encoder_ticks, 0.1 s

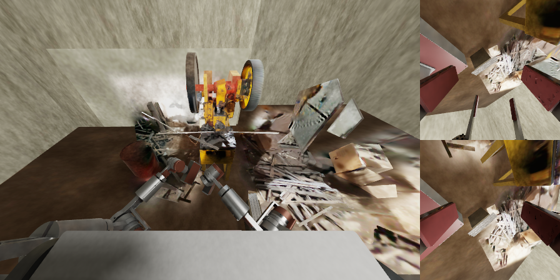R joints 127 -112 -124 -54 -21 84 -19, 481 -35 73, 42 -20 -88, 75 -48 47, 84. L joints -106 -98 124 -77 -26 69 -89, 523 68 66, 14 -55 -83, 81 -42 41, 84. Torso joints 168. Base. Camera 58 0 886, 74 0 -68, 0 -100 0
3488,777,642,1428,1814,3003,1835,84,838,934,3464,1171,1753,2836,1034,84,168,0,0,2048

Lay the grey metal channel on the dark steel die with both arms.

3488,777,642,1428,1814,3003,1835,84,838,934,3464,1171,1753,2836,1034,84,168,9,4,2048
